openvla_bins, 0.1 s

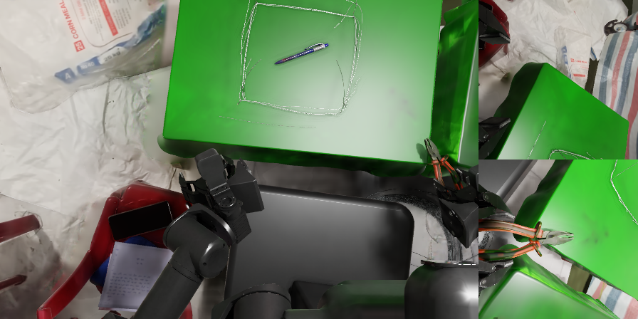R 524 49 1120, -18 -47 86, 92 -39 -2, 53. L -91 17 1063, -38 -49 79, 90 -40 18, 96. Camera 1165, 0 -6 -100

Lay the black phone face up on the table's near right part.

128 128 128 128 128 128 32 119 133 130 127 130 118 234
